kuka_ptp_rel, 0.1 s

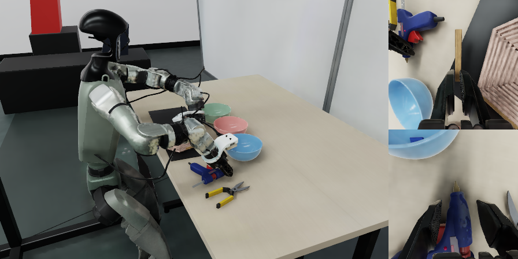R joints -45 -69 40 6 81 49 -5, 339 -223 17, 54 16 -83, 27 -96 -2, 47. L joints -82 26 -76 35 -2 -29 -55, 293 -66 44, -8 -55 -83, -40 78 -48, 7. Camera 7 -1029 628, 24 85 -47, 96 -28 -1

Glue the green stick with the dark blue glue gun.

R: PTP_REL {A1 -0.03, A2 0.00, A3 -0.07, A4 -0.27, A5 -0.11, A6 -0.16, A7 -0.33}
R: GRIP(48.4)
L: PTP_REL {A1 -0.60, A2 -1.68, A3 -0.54, A4 2.91, A5 0.58, A6 -2.51, A7 -0.70}
L: GRIP(0.5)
